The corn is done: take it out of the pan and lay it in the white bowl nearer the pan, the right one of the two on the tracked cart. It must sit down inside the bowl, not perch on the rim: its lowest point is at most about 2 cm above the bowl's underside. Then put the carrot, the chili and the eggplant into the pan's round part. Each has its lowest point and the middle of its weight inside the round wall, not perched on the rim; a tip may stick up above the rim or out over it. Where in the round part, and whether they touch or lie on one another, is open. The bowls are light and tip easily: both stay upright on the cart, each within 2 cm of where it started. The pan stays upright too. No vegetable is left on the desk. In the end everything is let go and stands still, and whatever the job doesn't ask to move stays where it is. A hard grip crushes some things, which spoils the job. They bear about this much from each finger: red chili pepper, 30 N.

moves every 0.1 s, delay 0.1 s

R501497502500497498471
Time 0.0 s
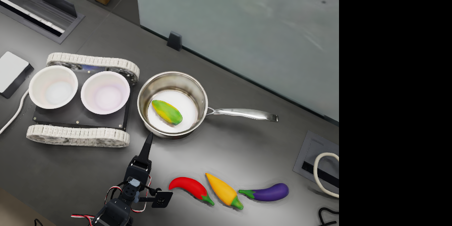C569 R492654280518574564527433569102

R501495503498494496471
R502491505497489493480
R503487508497484490500
R506484511496481488500
R508482513496478486500
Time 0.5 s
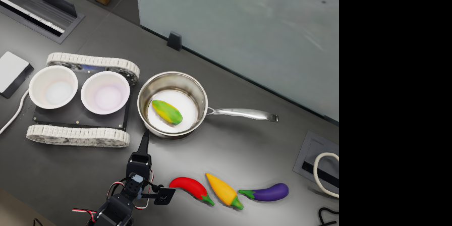C569 R493649283515575565500435576074

R509483515496477486500
R509484516496477485500
R510487517496477485500
R511489517496477486500
R512493518496477486500
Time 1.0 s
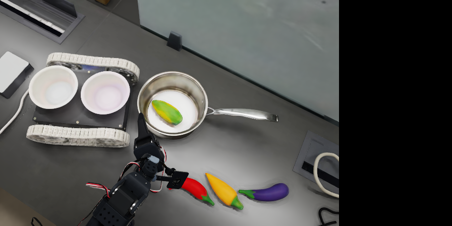C569 R498640291508576565450447568074

R512498519496476486500
R512504518495477487500
R512507518495479488500
R509509515496482490500
R507510513497485492500
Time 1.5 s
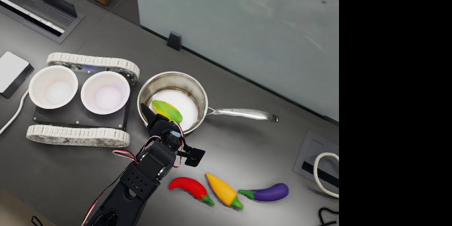C569 R504639301503579562416468544074

R505509510497488494500
R504507508498490495500
R500505504499494498500
R498504502
R498502501
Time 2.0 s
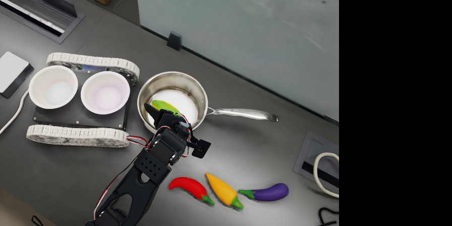C569 R506641303501580560410475535074

R499502501
R499503501
R498503501
R499502500
hold
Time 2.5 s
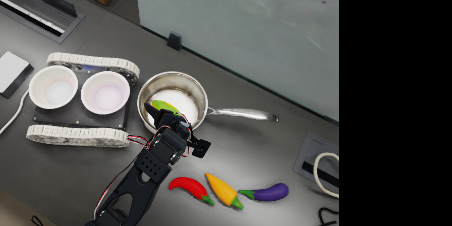C569 R506642303500580560409475534074

hold
hold
hold
R501503503499497498500
R503504505499494496500
R505508508498489494500
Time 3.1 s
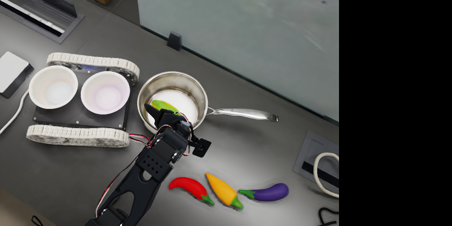C569 R507643304500581559407477530074

R506512511498485491500
R506517513497481489500
R505519515496478487500
R503520516496477486500
R501521513496476486500
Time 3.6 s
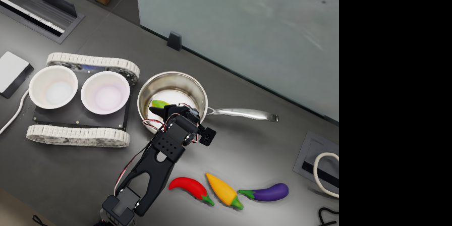C569 R511650312497583556400500494074

R498521509495476486500
R495520506494477487500
R494517504494479488500
R495515502495482490500
R495512500496486492500
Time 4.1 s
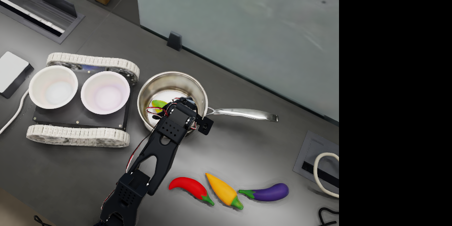C569 R510659316496587549414521454074

R496509499496489494500
R497506499497491495500
R497506498497492496500
R497504498497494497500
R497504498497496497500
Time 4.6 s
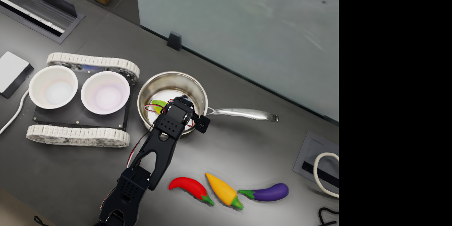C569 R509662316495590544424526440074

R498503499498498498500
hold
hold
hold
R499500499500500500460
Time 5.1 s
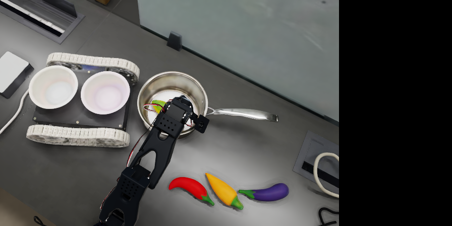C569 R508663316496590543425526439074

R500500500500500500460
R499501499500500500460
R499501499500500500460
R499500499500500501460
R499500499500500500460
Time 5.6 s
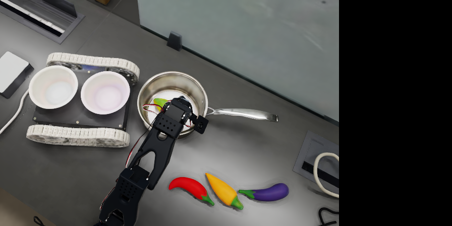C569 R508663315496590543425525439043

R499500499500500500460
hold
R500494500502501501490
R500488499503502501490
R501479498505504502490
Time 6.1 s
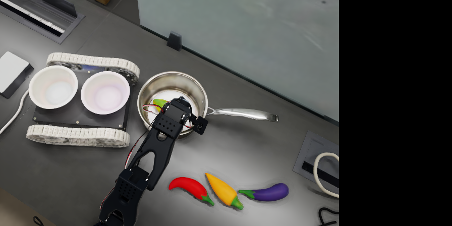C569 R507662314495591542425524438043

R502468498507505503490
R501468498508505504490
R502473497507506503490
R503483498504504502490
R502494498502502502490
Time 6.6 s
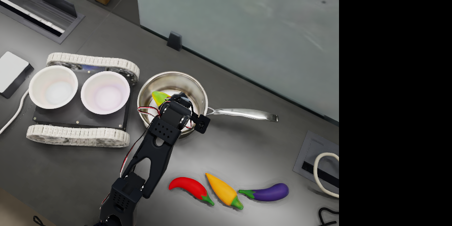C569 R506650314495586550422528444043

R503497500
R502499499
R503495501
R503495501
R502497501
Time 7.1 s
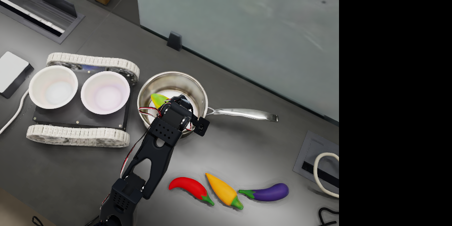C569 R506651312493587549421525445042

R502498501
hold
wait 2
R496492499501501501490
R493484499503502502490
R484472500506503504490
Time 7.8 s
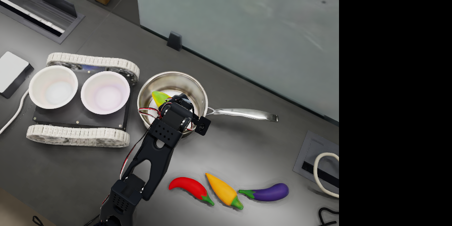C569 R506647314495584554419528449042

R473466500506504506490
R459462503508504507490
R448461506509504508490
R445470508509504507490
R446481510507504507490
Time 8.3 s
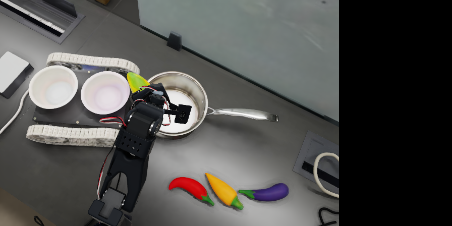C569 R486629315489574566409520463042

R453497510505503506490
R463507510504502505490
R474518506501502505490
R481523504501502504490
R489521501500502503490
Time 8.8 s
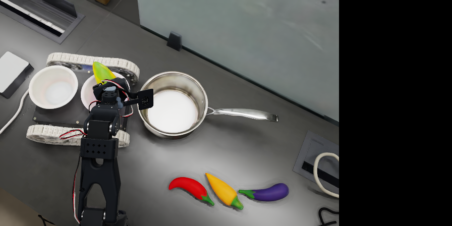C569 R470634320486569571405511470042

R493518500
R497515500501501501490
R497512499
R497509499
R497506499500500500490
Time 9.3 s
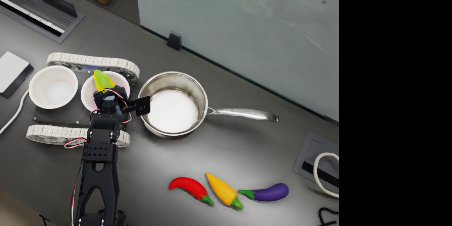C569 R468641320485568571404508472042

R498502500
R498501500
R498500500
R498500500
R498500501
R498500501
R498500500
